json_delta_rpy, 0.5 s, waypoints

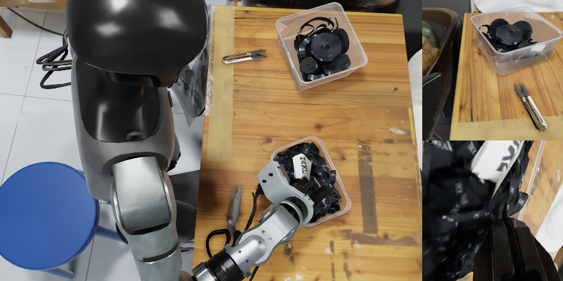R 295 -144 67, 62 37 -69, 62 32 72, 0. L 158 281 181, 91 -33 -24, -34 -94 1, 82. Camera 71 -239 853, 6 28 -96, 98 -20 0

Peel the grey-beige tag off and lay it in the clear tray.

{"right": {"position": {"x": 11.0, "y": -1.1, "z": 2.6}, "rotation": {"roll": -0.4, "pitch": -1.8, "yaw": -0.2}, "grip": 0.00}, "left": {"position": {"x": 0.0, "y": -0.2, "z": 0.1}}}
